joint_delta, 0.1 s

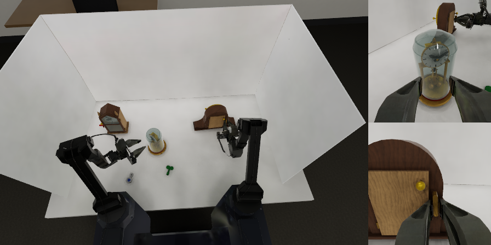R joints -5 44 47 -8 -91 -5, 451 -294 90, 100 7 -2, 7 -100 6, 8. L joints 18 20 60 77 -74 -9, 313 193 132, 54 -80 -26, -83 -55 -2, 39. Camera -163 -31 1092, 53 -1 -85, -6 -100 -2

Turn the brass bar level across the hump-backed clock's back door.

R502499500504500435498
